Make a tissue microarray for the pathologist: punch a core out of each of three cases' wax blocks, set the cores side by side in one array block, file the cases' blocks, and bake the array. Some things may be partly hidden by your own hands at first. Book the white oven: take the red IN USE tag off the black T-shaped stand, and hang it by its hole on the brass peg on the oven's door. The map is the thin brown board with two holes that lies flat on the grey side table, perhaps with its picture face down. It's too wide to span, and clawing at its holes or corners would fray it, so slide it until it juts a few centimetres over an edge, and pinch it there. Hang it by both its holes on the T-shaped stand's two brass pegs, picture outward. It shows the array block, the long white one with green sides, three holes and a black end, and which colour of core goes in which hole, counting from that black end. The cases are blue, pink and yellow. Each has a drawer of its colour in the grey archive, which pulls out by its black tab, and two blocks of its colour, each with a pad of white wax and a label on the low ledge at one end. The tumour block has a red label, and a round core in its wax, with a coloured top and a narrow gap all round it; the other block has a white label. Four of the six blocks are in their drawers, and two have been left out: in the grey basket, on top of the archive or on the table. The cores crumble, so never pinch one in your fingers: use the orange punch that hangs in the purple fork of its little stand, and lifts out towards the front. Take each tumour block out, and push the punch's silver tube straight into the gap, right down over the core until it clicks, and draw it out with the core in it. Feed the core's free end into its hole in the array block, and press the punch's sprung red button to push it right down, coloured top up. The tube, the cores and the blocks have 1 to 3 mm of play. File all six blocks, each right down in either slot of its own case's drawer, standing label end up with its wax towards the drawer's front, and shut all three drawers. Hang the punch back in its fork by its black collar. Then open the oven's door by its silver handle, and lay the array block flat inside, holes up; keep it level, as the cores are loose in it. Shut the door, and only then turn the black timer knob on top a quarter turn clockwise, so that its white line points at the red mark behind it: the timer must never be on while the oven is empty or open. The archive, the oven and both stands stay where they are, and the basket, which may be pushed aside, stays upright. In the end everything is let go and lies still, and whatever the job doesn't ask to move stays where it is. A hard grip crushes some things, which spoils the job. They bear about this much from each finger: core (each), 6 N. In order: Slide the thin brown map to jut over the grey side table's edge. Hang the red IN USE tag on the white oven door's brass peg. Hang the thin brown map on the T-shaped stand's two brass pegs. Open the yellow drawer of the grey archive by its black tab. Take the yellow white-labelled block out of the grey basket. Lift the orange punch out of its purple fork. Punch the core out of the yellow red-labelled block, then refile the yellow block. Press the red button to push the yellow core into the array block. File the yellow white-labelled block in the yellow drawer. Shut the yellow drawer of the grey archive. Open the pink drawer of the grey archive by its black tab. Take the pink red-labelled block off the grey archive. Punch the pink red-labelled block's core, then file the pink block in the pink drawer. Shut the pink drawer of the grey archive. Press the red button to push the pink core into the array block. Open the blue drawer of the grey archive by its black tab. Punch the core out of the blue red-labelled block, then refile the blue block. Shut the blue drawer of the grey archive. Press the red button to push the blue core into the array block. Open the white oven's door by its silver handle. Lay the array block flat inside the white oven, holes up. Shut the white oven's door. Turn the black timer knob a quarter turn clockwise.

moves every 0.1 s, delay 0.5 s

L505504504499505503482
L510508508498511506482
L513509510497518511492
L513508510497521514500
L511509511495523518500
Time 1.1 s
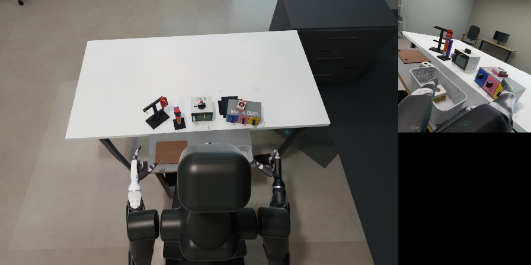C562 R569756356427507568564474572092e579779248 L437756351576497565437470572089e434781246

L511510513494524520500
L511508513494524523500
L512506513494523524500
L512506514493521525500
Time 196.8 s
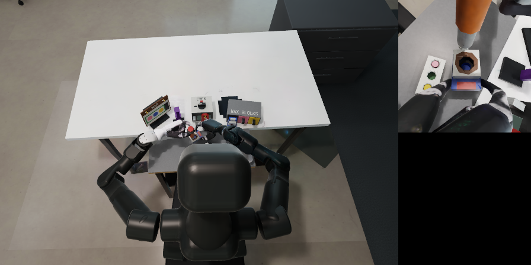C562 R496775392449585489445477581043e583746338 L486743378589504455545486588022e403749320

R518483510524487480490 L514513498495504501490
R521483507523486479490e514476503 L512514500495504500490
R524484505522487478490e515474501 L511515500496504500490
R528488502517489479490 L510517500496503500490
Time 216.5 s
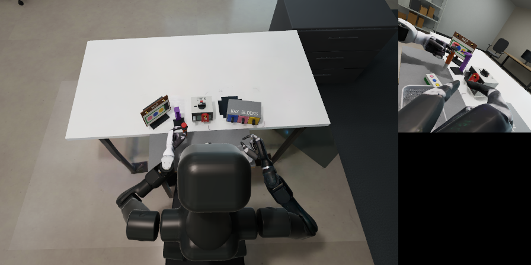C562 R546747369411513544535458583010e608768278 L476765392583498556444502583022e418772304

L498492508e497494509
L500494503e497496505
L500495502
L497495502
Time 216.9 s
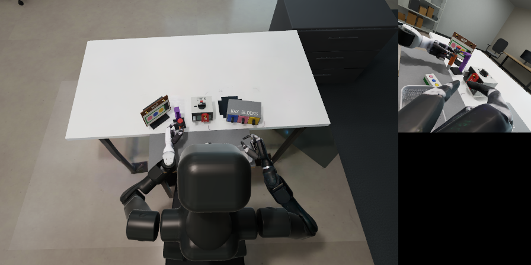C562 R546746370411512544536458583010e608768278 L471768400577498564436503577022e421772307

L497495502
L498497502
L499498501
hold
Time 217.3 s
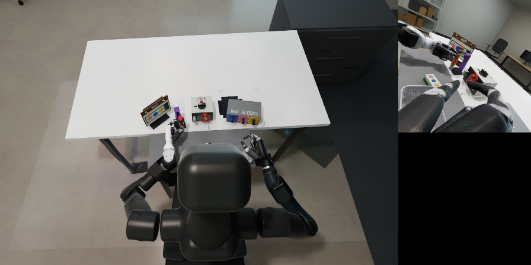C562 R547746370411512544536458583010e608768278 L472767402577497563437504577022e422771310

hold
hold
hold
L497500502500499501490
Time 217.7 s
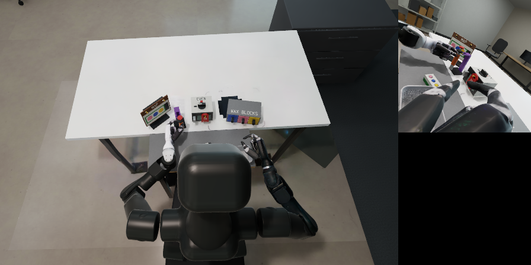C562 R546746370411512544536457583010e608768278 L471766403577497564437503577022e421771310

L494500503
L493500504500498502490
L495500503
L498500502
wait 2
L501500503
L502499505501500500490
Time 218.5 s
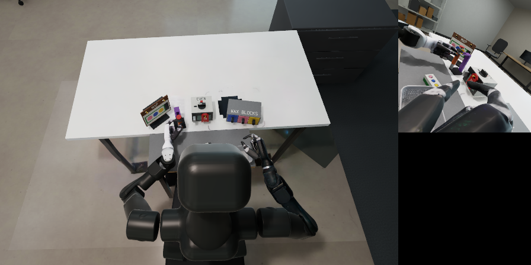C562 R547746370411512544536457583010e608768278 L470766404576497565435502576022e421770311

L501499507
L500499508
L501498506
L501498506e498494508
L501499507e498493508
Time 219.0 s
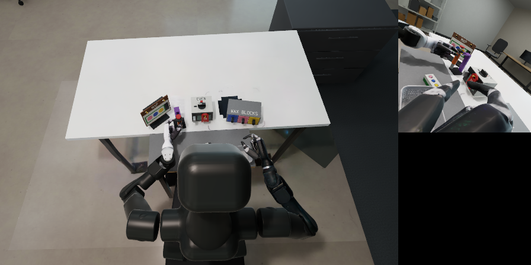C562 R547746370411512544536457583010e608768278 L469766404576498565435502576022e421770311

L502499507
L499499507
L500500500
L500500500
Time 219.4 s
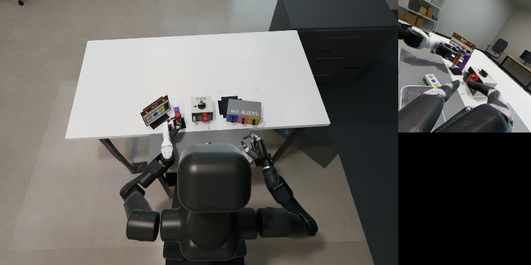C562 R547746370411512544536457583010e608768278 L468766407575498566434501575022e421769313

hold
hold
hold
L501502502
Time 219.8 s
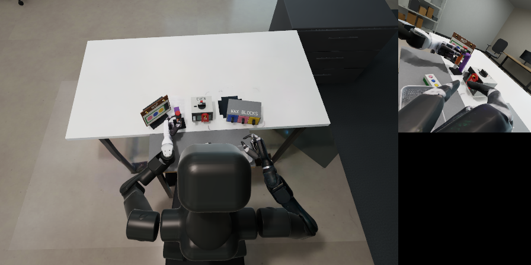C562 R547746370411512544536457583010e608768278 L468766409575497566434501575022e421768315

L501502505
L502501506499501500490
L501500507
L500499508
L499498507
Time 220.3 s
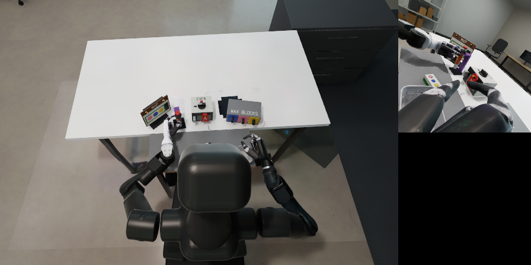C562 R547746370411512544536457583010e608768278 L468766410575497566434501575022e421767315

L499498507
L499499508
L499498507
L501501503
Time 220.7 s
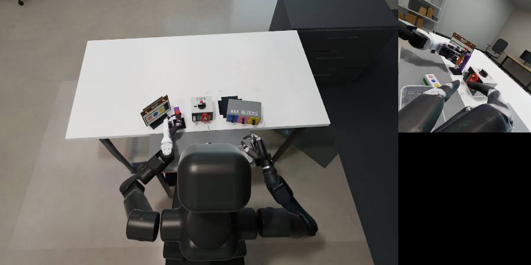C562 R547746370411512544536457583010e608768278 L468766412576498565435502576022e421767316

L501504500
L501507499e500499501
L502508499e500499501
L502506499
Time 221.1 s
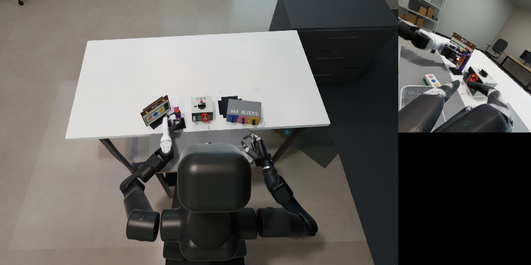C562 R547746370411512544536457583010e608768278 L467767414576498565435501576022e421766318

L500500500500500500490
hold
hold
hold
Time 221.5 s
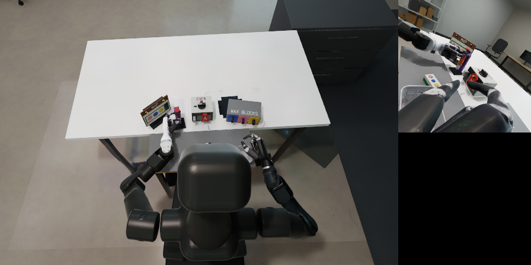C562 R547746370411512544536457583010e608768278 L467767415576496565435502576022e422766318

L500501500500500500515
L500501500500500500515
L500501500500500500512
hold
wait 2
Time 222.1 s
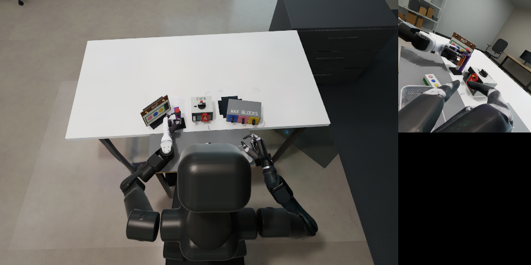C562 R547746370411512544536457583010e608768278 L467767415576496565435502576022e422765318

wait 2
L494500496
L489499491
L485499488
L484502487499499500500
L484503487
L484503488
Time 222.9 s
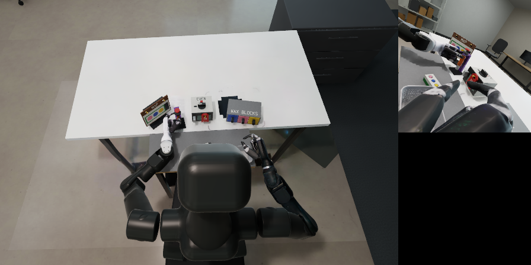C562 R547746370411512544536457583010e608768278 L467768415576496565435502576026e421765318

L489502481498505509533
L493501474497510519533
L495498475499514526517
Re505496502 L496496479500516529500
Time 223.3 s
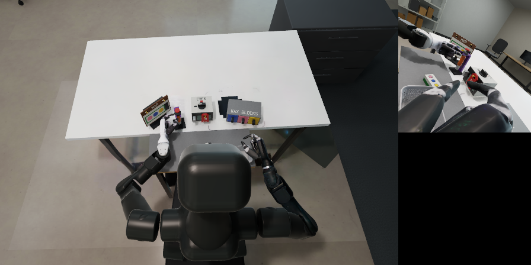C562 R547746370411512544536457583010e608768278 L463766411577495564436501577026e416765315

R489505506503498495537e502497512 L496497482501517530500e463453510
R479510511505495490537 L497492484503517529500e467448514
R474511517509492484520 L498494485505517530500
R471509518512489480505 L499494485506518529500
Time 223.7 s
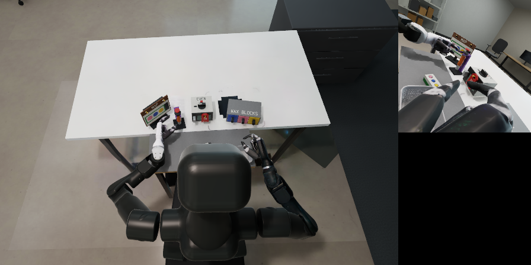C562 R547746370411512544536457583010e608768278 L460767403581509558443494582056e407761312

R471509519514488476500 L501496485507518528500
R472508520515488473500 L501496486508517527500e489456513
R474506520515488472500 L503497486509518526500e493458514
R475504520516488471500 L504495487511520526500
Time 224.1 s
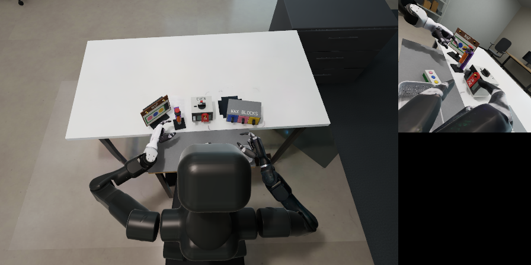C562 R542749372411518542528450582037e608767283 L460767395582542539469476592056e394746313

R475503519516488471500 L505495488513520524500
R475502519515489471500 L505497488513519523500
R475500518516490471500 L507499487514519521500
R475499518517491471500 L507499488515520520500
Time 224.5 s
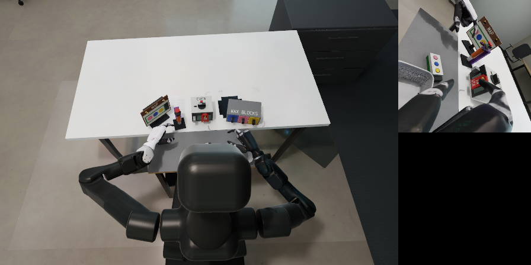C562 R530755377415541533495432574039e608763297 L462767389569568524505463593056e389731317

R475500517517492471500 L507501488516521520500
R475500517517492471500 L507501490517520519500
R473500517518493472500 L509501491518520516500
R473499517518494472500 L511502491518522515500
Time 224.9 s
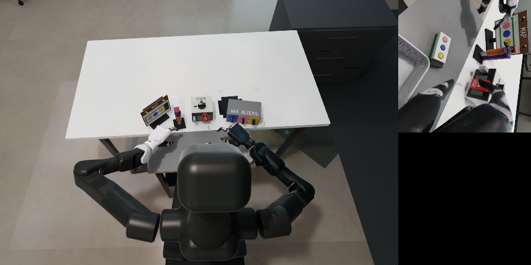C562 R521760383433567531456430556039e607756313 L464767383548585521543456579056e388721321

R471500516518495473500 L512503491519522513500e503503503
R470500517520495473500 L513503492520522512500e503507502
R469502517520496474500 L512504492520521509500
R468503516520496474500 L511508491520521509500
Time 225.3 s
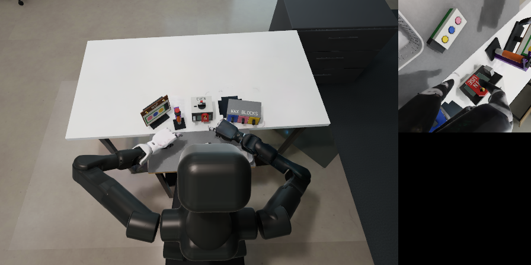C562 R514764389462582543424446535039e602747327 L467767378531590531574457551056e389715323

R467505517521497476500 L512507492521522507500
R467506518522498477500 L513506493521522505500
R468509516519499481500 L514508494522522503500e507518504
R468510514515498484500 L514509494522522502500e508522503
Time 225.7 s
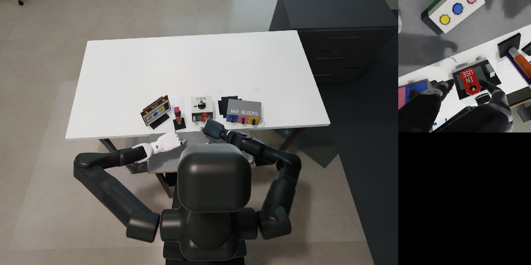C562 R506768396492577563406474521039e591741338 L472767375526584548593465512056e390714325

R471513517510499490500 L514510494520522499500
R474515521506499494500 L514511494520522498500
R482510513502499498500 L516509498522522496500
R489503503 L517508498522523495500e518533504
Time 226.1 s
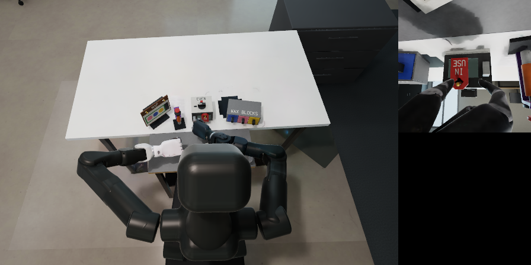C562 R498772404515554583401502517039e576738345 L476771371535570562594478473056e393716328

R494499498 L512506499513513497500e511526500
R497500498 L507503501502502497500
L503501499
hold
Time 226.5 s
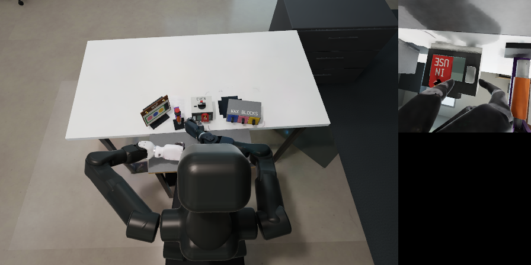C562 R490777412522541589403513518039e563739347 L480774368555550567579492440056e397723330

L502499500
L502499499
hold
hold
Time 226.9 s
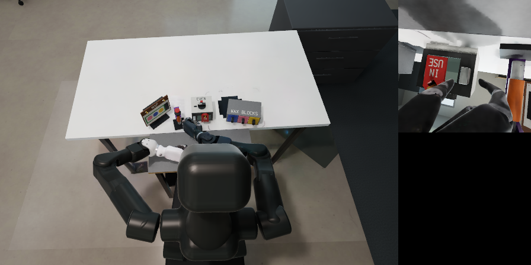C562 R489777412522541589403514518039e560740347 L483776368567538564569501427056e400730331

hold
R501502505500500500489
R502503508501500500489
R503504509501500500495
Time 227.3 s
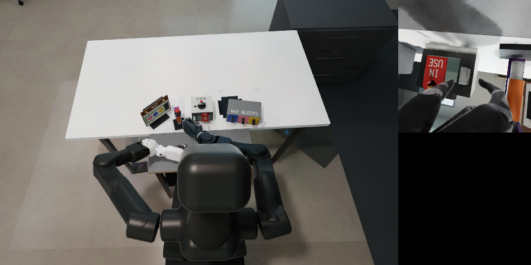C562 R488777412522540589402513518039e560740347 L483776368567538564569500427056e401730331

R501503505
R501503504
R501503505
R502504507
R502503507
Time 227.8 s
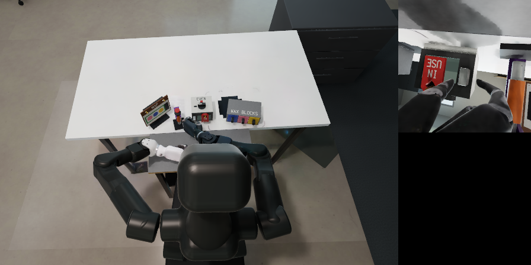C562 R489778414521540589402513517034e560740347 L483776368567538564569500427057e401730331

R500502504
hold
hold
hold
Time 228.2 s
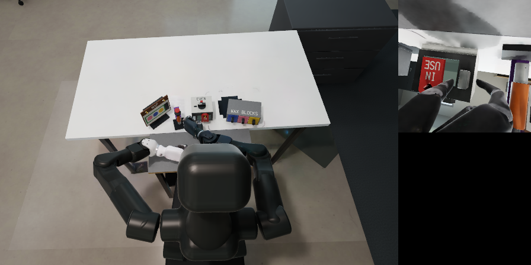C562 R489779416520540589402513516034e560740347 L483776368567538564569500427057e401730331

hold
hold
R500500500500500500470
R500500500500500500470
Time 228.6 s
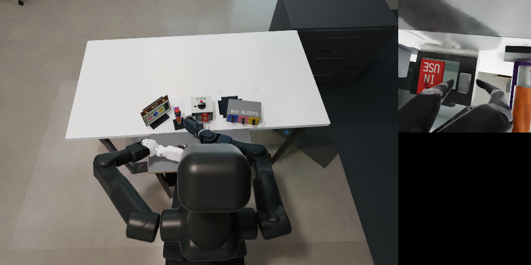C562 R489779417521540589402513517034e559740347 L483776368567538564569500427057e401730331

R500500500500500500491
R500500500500501500491
R500500500500500500491
R502501492499492499491
R505502485499484499491
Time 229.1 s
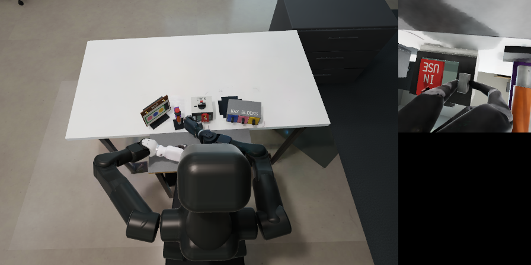C562 R489780417520540589402513517014e559740347 L483776368567538564569500427057e401730331

R508502481499479499491
R512502482500480499491
R514500484500480499491
R514498485500480499491
R516499487500481499491
R518501488500482499491
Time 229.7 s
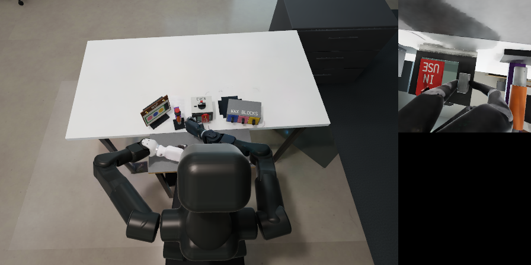C562 R490780414509540591401513504014e565739347 L483776368567538564569500427057e401730331

R519501490500481499491
R520501490500481499491
R521501492500482498491
R521501493500482498491
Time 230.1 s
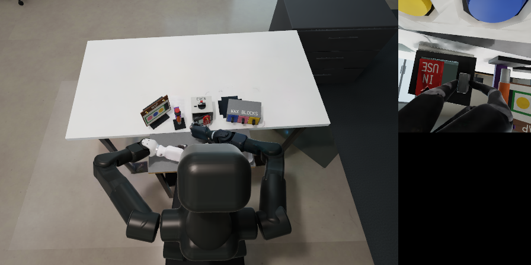C562 R493780407482540590404513475014e576735347 L483776368567538564569500427057e401730331

R514501497501489499529
R507501501501497499529
R503501501500500499518
R502500501500501500505
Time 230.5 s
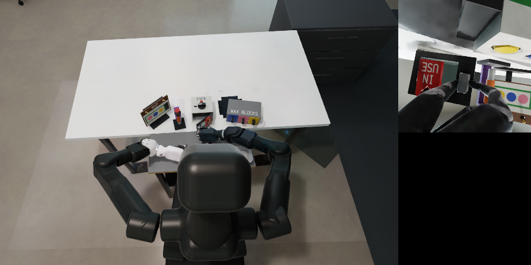C562 R498780402458540581415513449014e582732346 L483776368567538564569500427057e401730331

R502500501
hold
hold
R505495495499513500532
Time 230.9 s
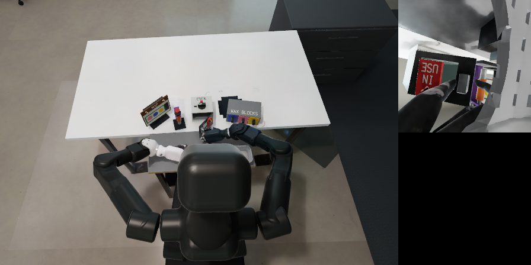C562 R501780399447540575423514438031e583731346 L483776368567538564569500427057e401730331

R508491488499525501532
R499493484498527501516
R490500490498528501500
R484502499498527501500
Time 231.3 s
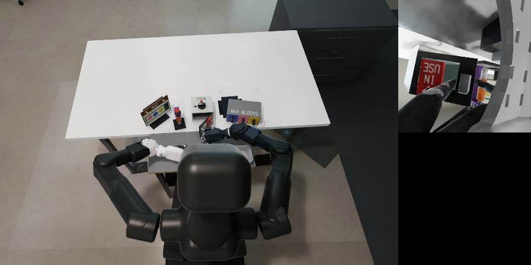C562 R501780399447540575423514438032e584731346 L483776368567538564569500427057e401730331

R480502502498525502500
R489503504498526502500
R496502502499527503500
R501502497499525503500
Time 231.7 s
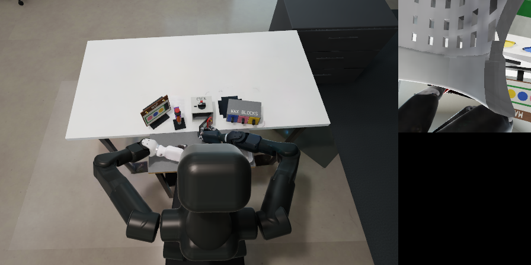C562 R504777400477539589406515469060e588731344 L483776368567538564569500427057e401730331

R503502493499523503500
R507503488499509502500
R511504483498496501500
R522503487499490500500
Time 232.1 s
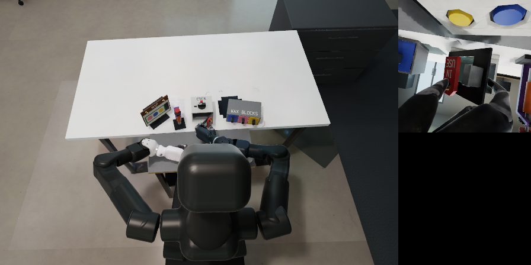C562 R504776405515538591402515510060e580738344 L483776368567538564569500427057e401730331

R531502492500488499500
R535502495500487499500
R537502498500488498500
R539501502501488498500
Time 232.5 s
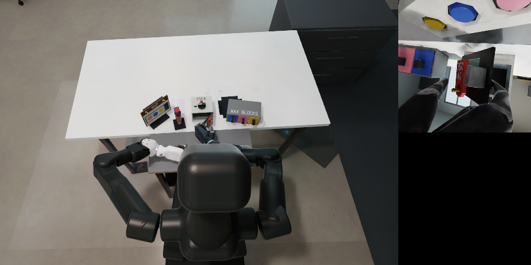C562 R506777402533540585406513531060e576743343 L483776368567538564569500427057e401730331

R539500505501488498500
R540501509501489498500
R539500512501489498500
R528500510501495498500
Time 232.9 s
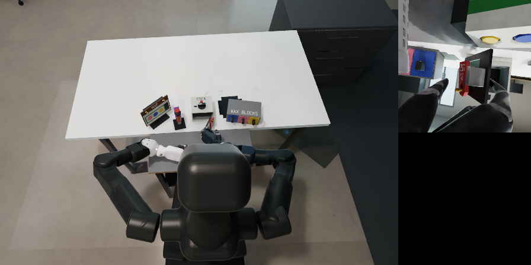C562 R513777398515541590401511511060e589739340 L483776368567538564569500427057e401730331

R517500507
R506499502
hold
hold
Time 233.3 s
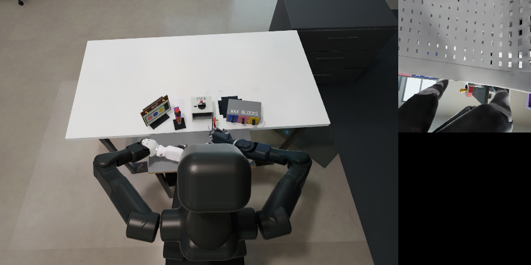C562 R522777398496540591401511490060e601733335 L483776368567538564569500427057e401730331

hold
hold
hold
hold
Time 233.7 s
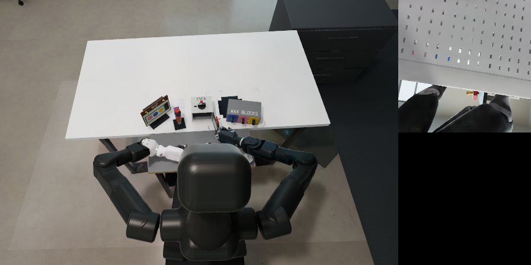C562 R528777400495540591402513488060e605731333 L483776368567538564569500427057e401730331

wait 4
R497500493 L506505506
R494499485 L513511511
R496495473 L517514511
R502493466 L517513508e517524501
R506494470 L513510506e512522497
R509495484497495502483 L513513505
R510495495497491505483 L514516504
R511495502498494504492 L512512502
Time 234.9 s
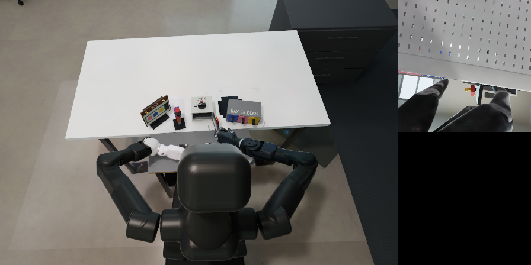C562 R527776397495539592401513489060e606731333 L486779371567538564569501427057e404732332

R512495504499496503500 L510510501
R508496501499495504500 L508509501
R507496501499495504500 L508510501e510514497
R507497501499496503500 L508508500e509514496
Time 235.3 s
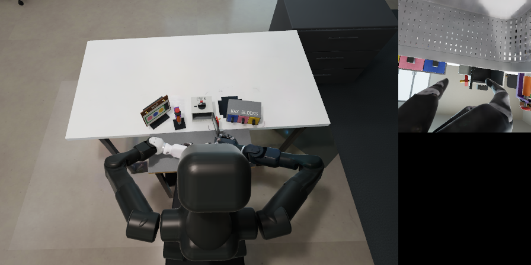C562 R527773387488540591402510482053e611729329 L491783374567538564569500427057e409739333

R505497501499497502500 L506506501
R506496501499496503500 L503504500
R506495501499493505500 L501502500
R508494502499493505500
